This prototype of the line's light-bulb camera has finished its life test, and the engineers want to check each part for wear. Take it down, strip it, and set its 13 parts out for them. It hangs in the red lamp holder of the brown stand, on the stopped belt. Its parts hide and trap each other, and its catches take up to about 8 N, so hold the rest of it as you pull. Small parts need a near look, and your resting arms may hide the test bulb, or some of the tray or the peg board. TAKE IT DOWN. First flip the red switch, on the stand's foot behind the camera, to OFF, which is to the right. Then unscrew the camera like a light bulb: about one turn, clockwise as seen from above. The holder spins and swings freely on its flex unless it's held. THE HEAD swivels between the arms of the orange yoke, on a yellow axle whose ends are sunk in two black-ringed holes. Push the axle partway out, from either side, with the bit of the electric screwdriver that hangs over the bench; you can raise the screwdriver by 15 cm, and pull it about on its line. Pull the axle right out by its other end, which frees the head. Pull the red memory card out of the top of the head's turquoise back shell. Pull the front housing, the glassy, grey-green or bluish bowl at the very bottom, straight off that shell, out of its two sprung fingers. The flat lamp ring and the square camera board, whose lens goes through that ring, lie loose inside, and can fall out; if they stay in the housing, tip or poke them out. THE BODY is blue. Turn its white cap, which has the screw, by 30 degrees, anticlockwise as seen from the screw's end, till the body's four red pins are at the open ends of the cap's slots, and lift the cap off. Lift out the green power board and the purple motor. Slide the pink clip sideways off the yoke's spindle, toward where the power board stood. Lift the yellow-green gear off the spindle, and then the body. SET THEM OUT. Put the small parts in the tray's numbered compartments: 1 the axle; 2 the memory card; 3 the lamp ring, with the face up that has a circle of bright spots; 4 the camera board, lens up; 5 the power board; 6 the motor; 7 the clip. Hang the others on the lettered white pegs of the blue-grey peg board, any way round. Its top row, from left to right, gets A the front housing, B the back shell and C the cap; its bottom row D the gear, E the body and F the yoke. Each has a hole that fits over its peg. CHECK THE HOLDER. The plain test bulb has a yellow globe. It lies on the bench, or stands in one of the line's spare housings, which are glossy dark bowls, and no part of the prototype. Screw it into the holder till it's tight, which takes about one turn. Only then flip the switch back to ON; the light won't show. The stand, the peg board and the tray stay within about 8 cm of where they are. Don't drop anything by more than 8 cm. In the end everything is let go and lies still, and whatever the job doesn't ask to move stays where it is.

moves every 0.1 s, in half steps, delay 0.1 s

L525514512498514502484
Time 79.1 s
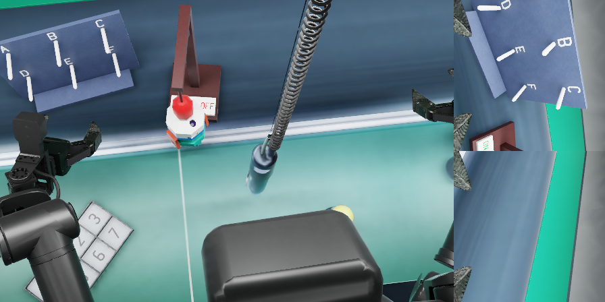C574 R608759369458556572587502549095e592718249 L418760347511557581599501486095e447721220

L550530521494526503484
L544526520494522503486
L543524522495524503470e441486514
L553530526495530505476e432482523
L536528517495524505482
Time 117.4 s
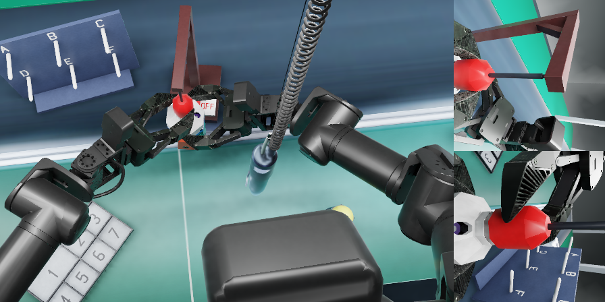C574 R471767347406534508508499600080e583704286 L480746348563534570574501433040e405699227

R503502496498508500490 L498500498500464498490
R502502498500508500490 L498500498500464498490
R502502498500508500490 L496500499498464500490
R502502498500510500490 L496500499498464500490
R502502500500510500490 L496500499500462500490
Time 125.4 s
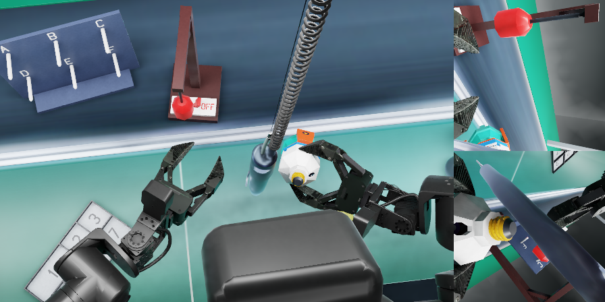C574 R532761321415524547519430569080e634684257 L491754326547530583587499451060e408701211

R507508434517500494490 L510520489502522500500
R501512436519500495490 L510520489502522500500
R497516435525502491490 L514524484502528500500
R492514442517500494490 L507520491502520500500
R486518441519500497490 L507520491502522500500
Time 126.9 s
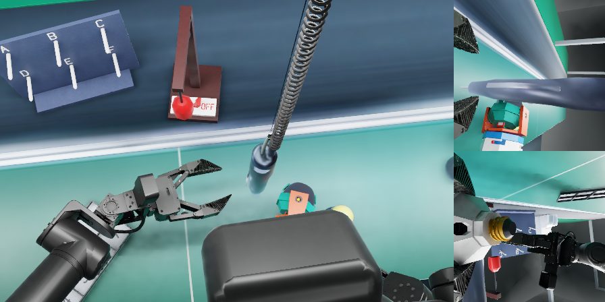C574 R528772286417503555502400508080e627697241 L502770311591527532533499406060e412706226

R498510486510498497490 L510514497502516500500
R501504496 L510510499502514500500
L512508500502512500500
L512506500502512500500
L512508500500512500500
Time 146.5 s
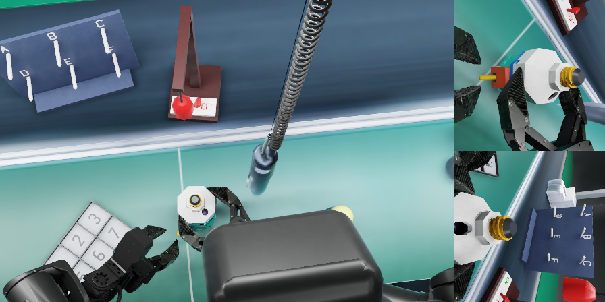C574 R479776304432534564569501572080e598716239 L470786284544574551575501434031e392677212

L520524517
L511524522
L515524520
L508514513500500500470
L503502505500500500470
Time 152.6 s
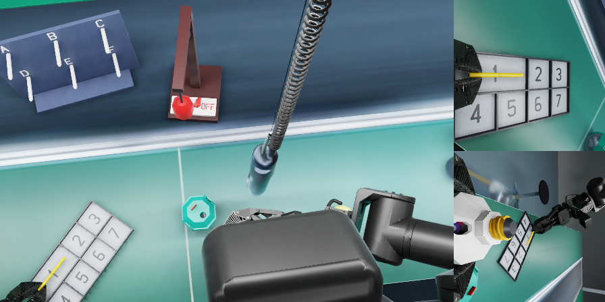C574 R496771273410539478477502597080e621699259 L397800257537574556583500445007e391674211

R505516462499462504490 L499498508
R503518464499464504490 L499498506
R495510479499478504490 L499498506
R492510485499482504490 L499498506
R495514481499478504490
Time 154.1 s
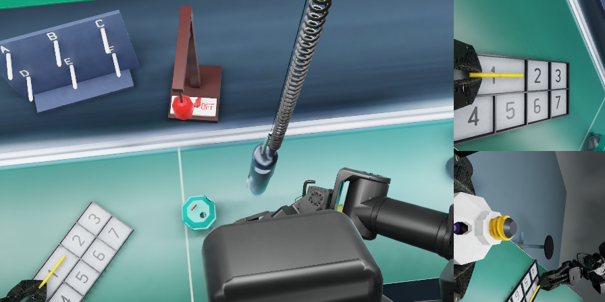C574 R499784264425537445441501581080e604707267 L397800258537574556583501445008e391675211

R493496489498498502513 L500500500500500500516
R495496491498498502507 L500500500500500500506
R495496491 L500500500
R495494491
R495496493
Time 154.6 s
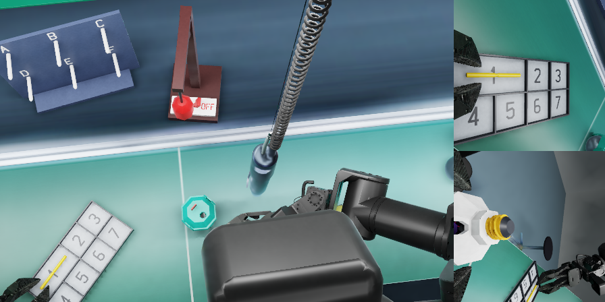C574 R499784264426537444441502581095e604708267 L397800258537574556583501445024e391675211

R497498495
hold
L500500500
hold
L500500500
R518494513500502500500
R535488525500506502500
R537486527499518506500
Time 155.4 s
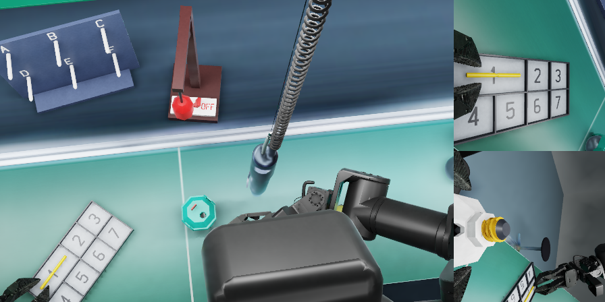C574 R500782264425535444441501581095e605707267 L397800258537574556583501445024e391675211

R528484518497530508500
R524488501495534507500
R522488499497536508500
R519492497497538506500 L500500500
R515498492497538506500
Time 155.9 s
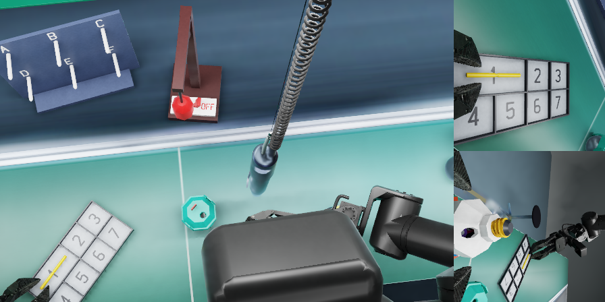C574 R505778269410528468466499594095e615704259 L397800258537574556583501445024e391675211

R512502488497536504500
R508504487496536499500
R506506487498538500500
R506510485498538500500
R504512482496536499500
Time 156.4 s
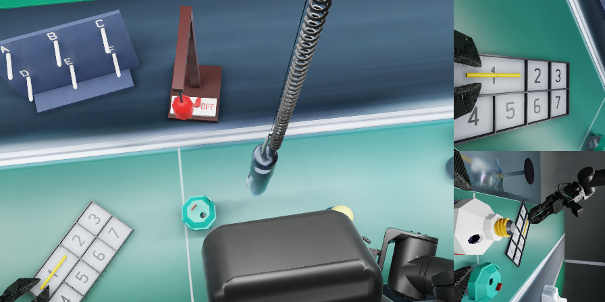C574 R507779269403526502502499600095e621702246 L397800258537574556583501445024e391675211

R502512486498538500500
R500518486498538500500
R496520483498538502500
R498522488498538500500
R496524487498538500500
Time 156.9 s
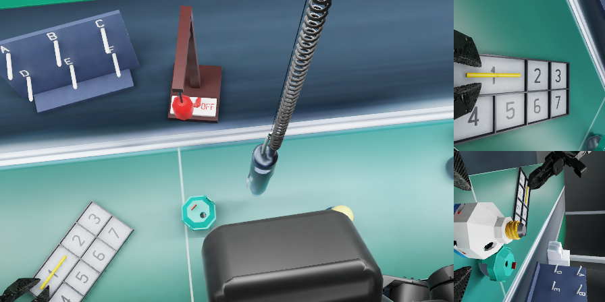C574 R507782267410526536537499593095e619704234 L397800258537574556583501445024e391675211

R495524489498538500500
R493524489498538502500
R493514491498522502500
R493514491498518500500
R500514502500524498500
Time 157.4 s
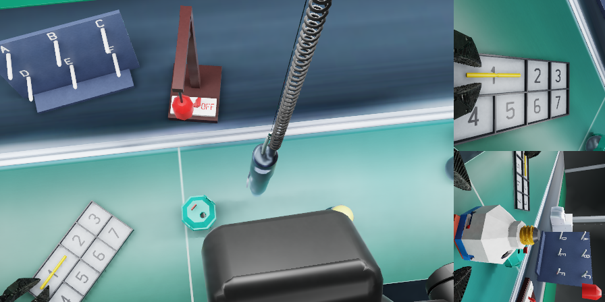C574 R507787265424526560562500579095e609709223 L397800258537574556583501445024e391675211

R495514493500524500500
R495514495500524502500
R496516497498526500500
R494514497498526500500
R494508497500516500500
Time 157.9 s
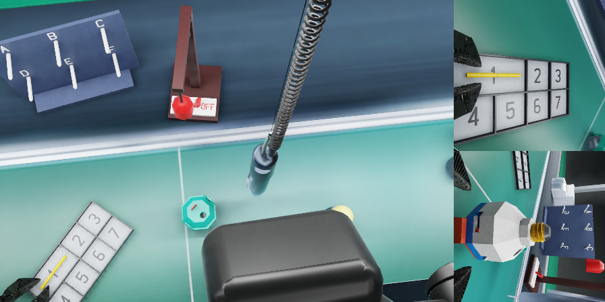C574 R506791265439526575578500563095e599713217 L397800258537574556583501445024e391675211

R496504497
hold
hold
hold
R497498520 L495472493
R493496537500504500500 L490444486
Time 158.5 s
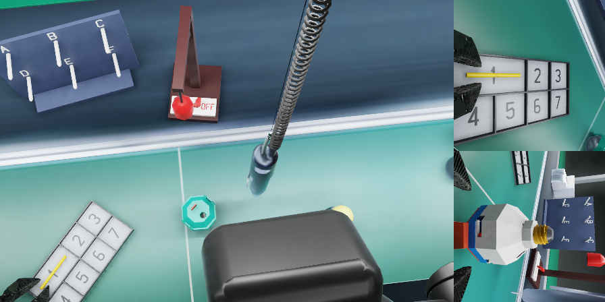C574 R505791265443526578581500559095e594714215 L397799258537574557583501445024e390673212

R488500543 L514442486485502504500
R483504536 L548454491473502506500
R485506524 L550464503481502503500
R492502513500500500472 L557476508489502505500
R497502504500500500472 L567486509489498509500
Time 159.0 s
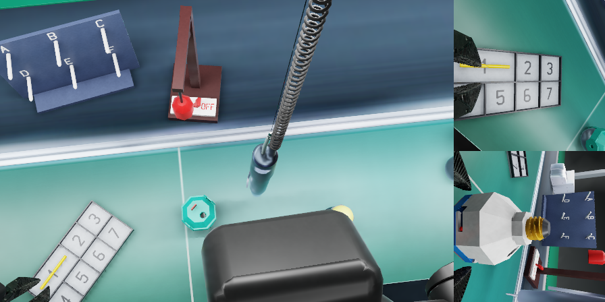C574 R503792272444526579582500558093e593715217 L402788257532583546583498444024e384653219

R499500504500500500475 L576482517489498507500
R499494504502500500487 L578482517491498507500
R499488504502500500488 L576482517493498507500
R500484502500500500488 L579482515493498507500
R480480499498492500488 L575482514493498509516
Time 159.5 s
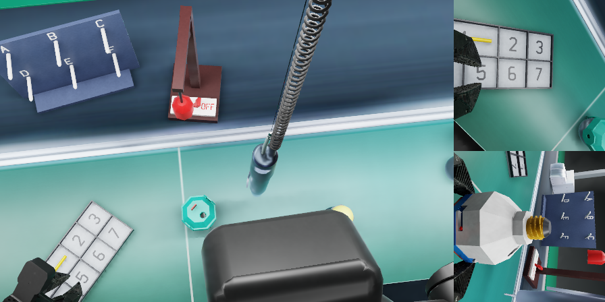C574 R502791273444526579582500558080e593715217 L418785259524589539584500446024e384644223

R462476497498486500490 L579480515493500507516
R454472498500484502490 L579478515493500507512
R447482501500484502490 L577476513493498507526
R443494502500486500490 L579472513491500507523
R441496502500490502490 L577472513491502507517
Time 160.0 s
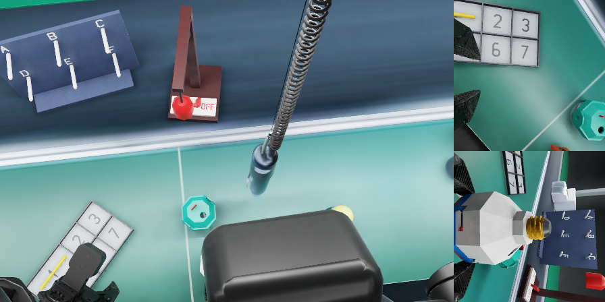C574 R493788271436528571574500567080e596714219 L437781261513594530585505448049e384648224

R437492501501490504490 L576468519494502503527
R437494499502488502490 L574466516492502503523
R437494501502488500490 L572466516492502503517
R437490501502488500490 L576464523492502499520
R437488501502488502490 L570464522492502497515
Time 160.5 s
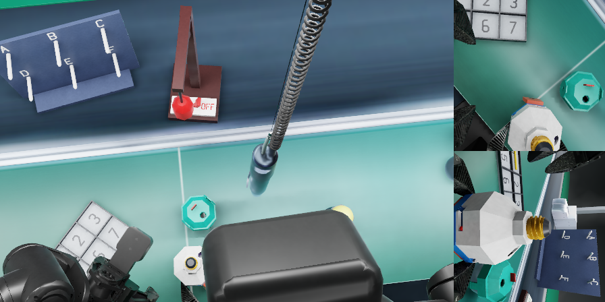C574 R478788270429529564567500574080e590717222 L454773261508598519584503446082e386665222

R445486500502490502490e476510527 L559468522494502497511
R461490503502494502490e482508526 L540478518496502497505e527566510
R463496503504492503490 L520492513e516534502
R465504501504490503490 L505500505
R467504502504490503490
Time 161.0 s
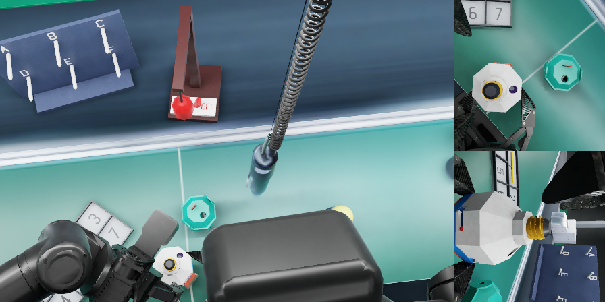C574 R468788269424528558561500579080e585719226 L464768264510598514583500445095e392681224

R473502502502492502490
R475500503502492502490
R479498503502494502490
R483496504
R488500502e487504518
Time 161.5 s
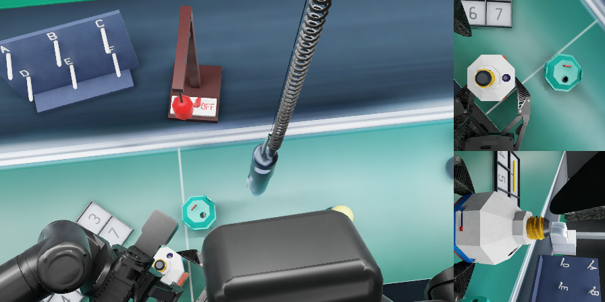C574 R463791269420527554556500583080e581720229 L464768264510598514583500445095e392681224

R492506501e485504520
R494506503
R495500503
R497500504
hold
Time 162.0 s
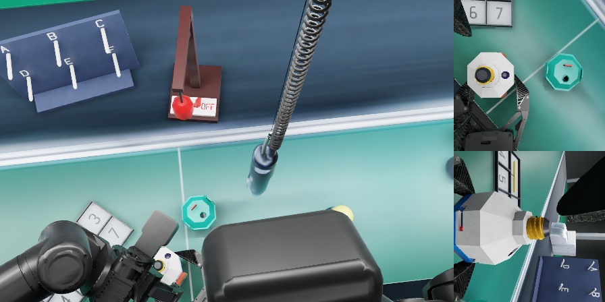C574 R462792269420526554555500583080e578721231 L464768264510598514583499445095e392681224

hold
hold
L502508500
L502516502
L502518500
L502518500
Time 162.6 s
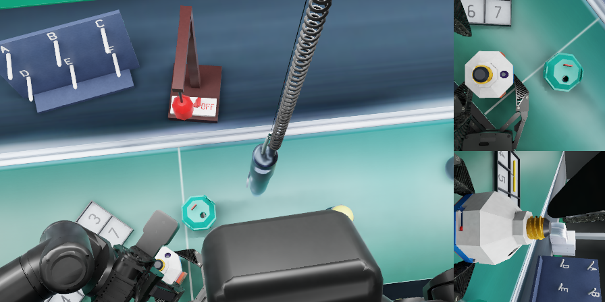C574 R462792270420526554555500583080e578721232 L464770264510598514584500445095e393682224

L504518501
L502518500
L502518500
L502518500
L502518500
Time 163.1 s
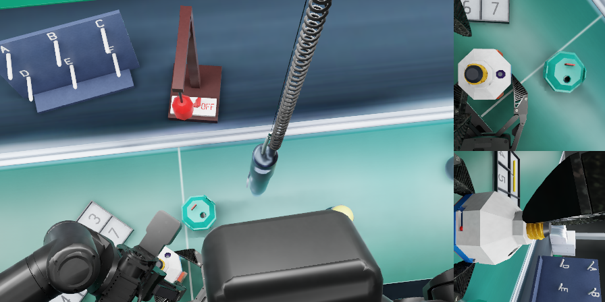C574 R462792270420526554555500583080e578721232 L465775265510598514584500445095e394685223

L502520500
L500514500
L500514500
L500518502
L502520500
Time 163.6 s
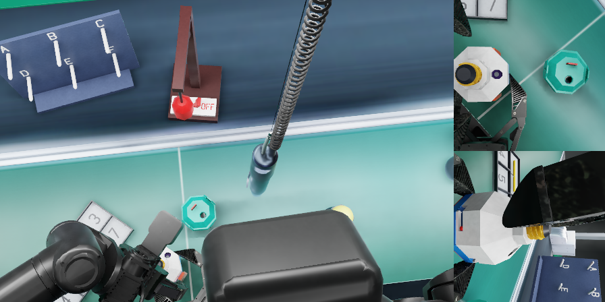C574 R462792270420526554555500583080e578721232 L465779266510598514584500445095e396687223

L502518500
L502512500
L502514500
L502518502
L502518502
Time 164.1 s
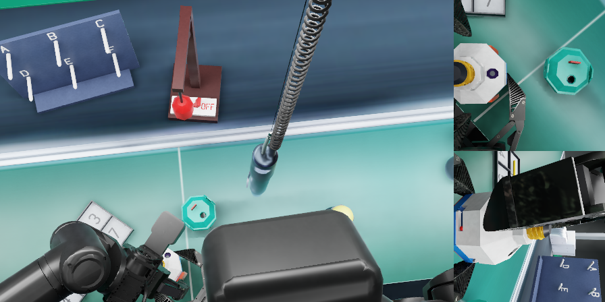C574 R462792270420526554555500583080e578721232 L466783266510598514583499445095e397690223

L502518502
L500512502
L500504502502500502471
L499500504502500502471
L502500502500500500475
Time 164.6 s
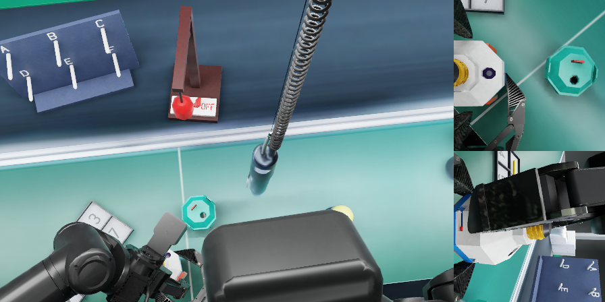C574 R462792270420526554555500583080e578721232 L466787267509598515584501445086e399692223

L502500498500500498487
L502498498500500498487
L502498498500500500487
L502498498498486500490
L502498500500472500490
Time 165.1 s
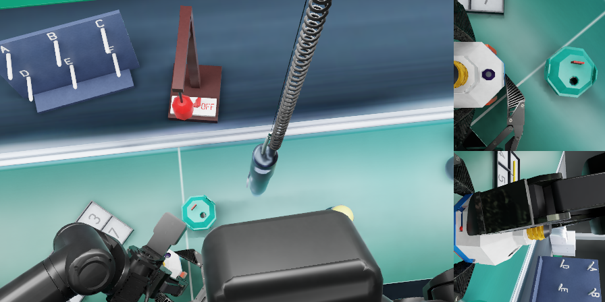C574 R462792270420526553555500583080e578721232 L466786267509598515585501447080e399692222

L502500500500466500490
L503500496500466498490
L502498498500466498490
L503498496500466500490
L502498498500466500490
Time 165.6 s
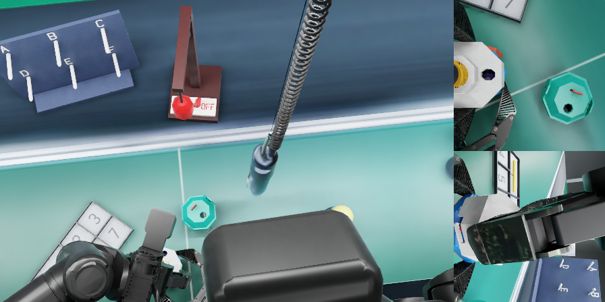C574 R462792270420526553555500583080e578721232 L466786267504598517597501474080e400692217

L503498496500466498490
L502498498500480498490e512508475
L503498496e508506485
L502492498
L502486498
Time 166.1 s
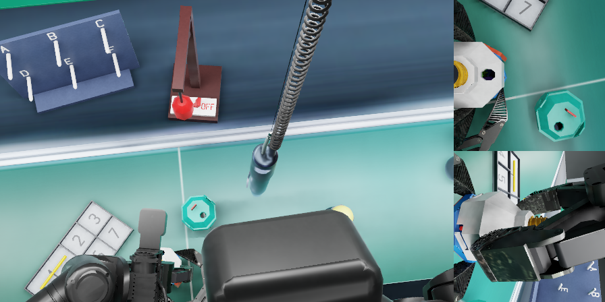C574 R462792270420526554555500583080e578721232 L466786267501598518600500493080e402694212

L502482498
L502482498
L502482498
L495482503
L494490503
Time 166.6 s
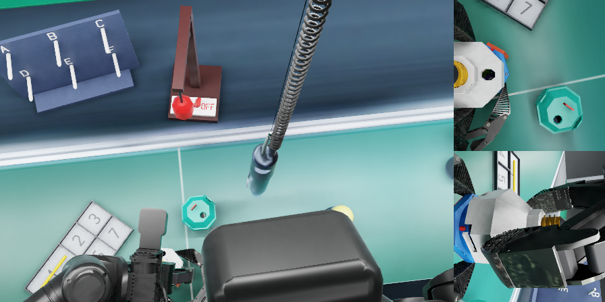C574 R462792270420526554555500583080e578721232 L467782266502599517600499492080e401693212

L493496505
L494498503
L495498503
L495500503
L495500503
L496500501
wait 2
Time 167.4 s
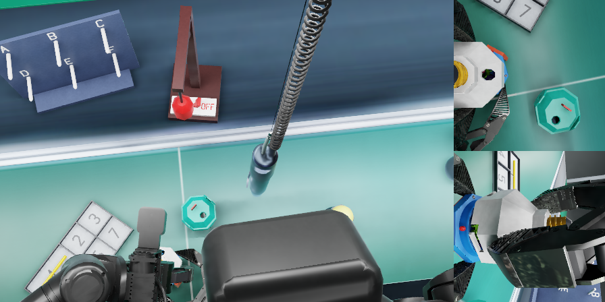C574 R462792270420526554555500583080e578721232 L466781267502598517600500492080e400692212

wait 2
L500484500
L500470500
L502464502
L500464502
L494456525516498502490
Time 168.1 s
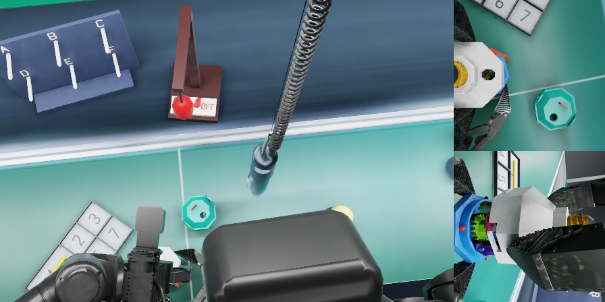C574 R462792270420526554555500583080e578721232 L466775266501599517600500492080e399690212

L489446549532494504490
L493458553528494502490
L492476555524496501490
L487482561524496503490
L490486559520496501490
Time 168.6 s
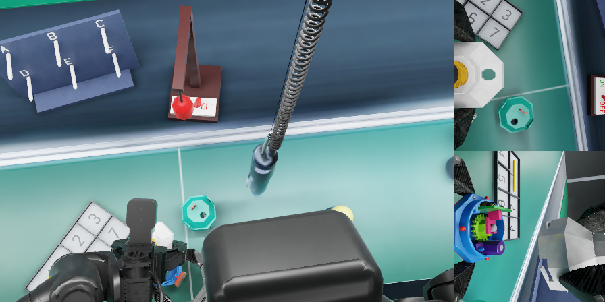C574 R462792270420526554555500583080e578721232 L463766280496592540600505498080e397686211

L489486565522496501490
L484486572524494503490
L492492541512496500490
L492492541514498500490
L485490561522496501490
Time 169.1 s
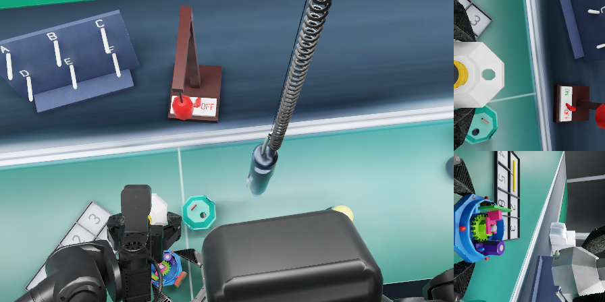C574 R462792270420526554555500583080e578721232 L459762295493583555600507502080e398689211

L485490567522494501490
L485490567522496501490
L486486571524496501490
L485488565522496501490e523528495
L487488565524496501490e525528495
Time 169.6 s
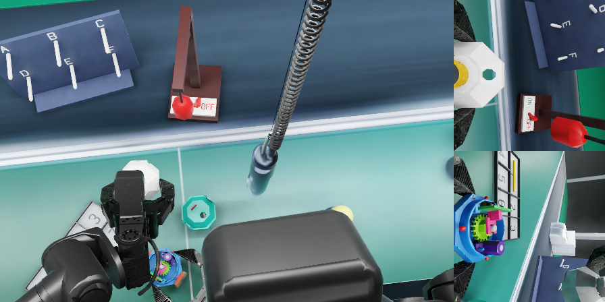C574 R462792270420526554555500583080e578721232 L455759312489569571599508507080e401692211

L481488566524494501490
L485490561522496501490
L485486565522496501490
L487486567524496501490
L485484563524496501490
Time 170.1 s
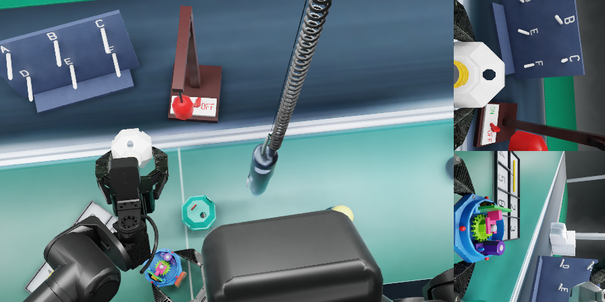C574 R462792270420526554555500583080e578721232 L450755329485551584599508513080e406699211

L485486561522496499490
L485482567524496501490e539536510
L485484561522496501490e539536511
L483486560522494499490
L480482568526494502490
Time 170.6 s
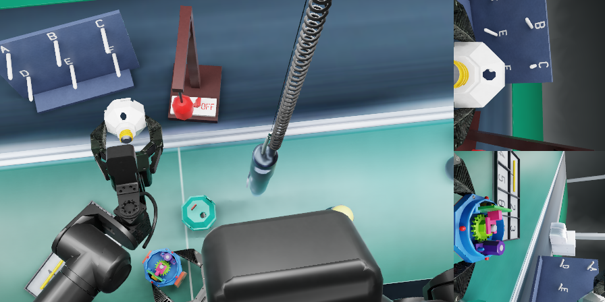C574 R462792270420526554555500583080e578721232 L446750345481532593598505518080e414706214

L488486559522496501490
L487488561524496501490
L485486567528496502490
L486494555522496501490
L487498547520496501490
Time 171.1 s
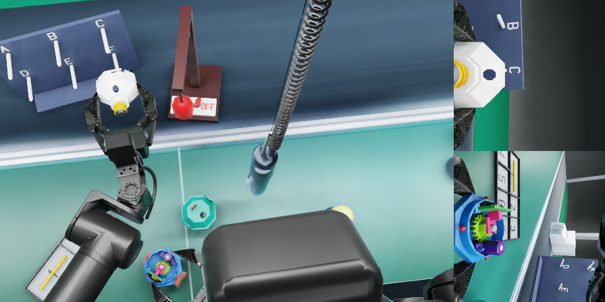C574 R462792270420526554555500583080e578721232 L442746360477509597597502523080e424714222

L492500543520498501490
L493502537516498500490
L494500531514498500490
L497500520508500501490e527508522
L498502516
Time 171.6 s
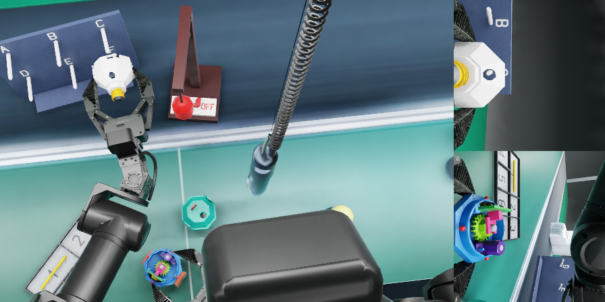C574 R462792270420526554555500583080e578721232 L439746369475494597597499525080e434718232

L494502515
L498502518
L498500518
L498500518
L498500518
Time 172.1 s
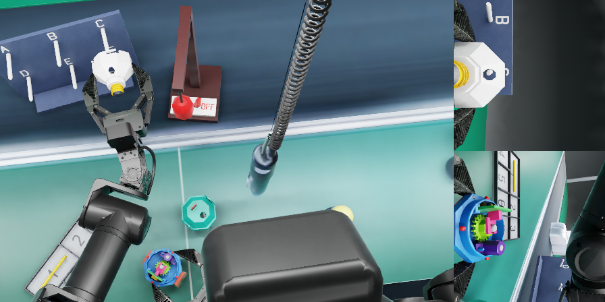C574 R462792270420526554555500583080e578721232 L438747372475494597597499525080e436718235

L498498514
L499496508
L501496504
L504498503
L502498502
L502498502
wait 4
L499504504
L499508510
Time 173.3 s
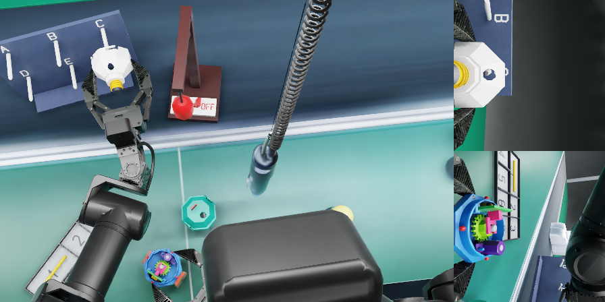C574 R462792270420526554555500583080e578721232 L438747374475494597597499525080e437718237

L497506508
L497506510500498498490
L496508512
L499504510
L495502509
